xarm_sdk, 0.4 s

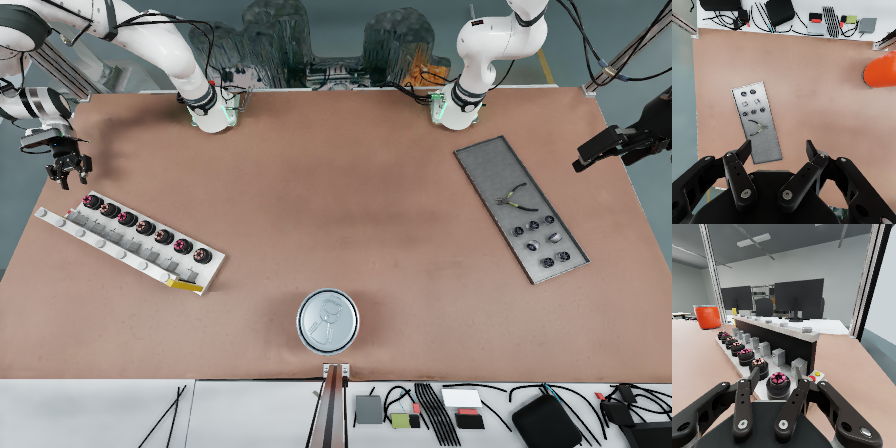R 366 -946 112, 91 35 -21, 36 -93 0, 61. L 552 508 514, 2 4 -100, 11 -99 -4, 88. Camera 818 25 943, -33 -2 -94, 0 100 -2
right.set_servo_cartesian([366.4, -946.0, 112.0, 179.3, -77.8, 21.7])
right.set_gripper_position(588)
left.set_servo_cartesian([551.7, 508.2, 513.7, -177.6, -1.1, 6.4])
left.set_gripper_position(845)

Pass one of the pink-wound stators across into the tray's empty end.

right.set_servo_cartesian([392.2, -933.7, 79.1, 180.6, -77.1, 20.7])
right.set_gripper_position(581)
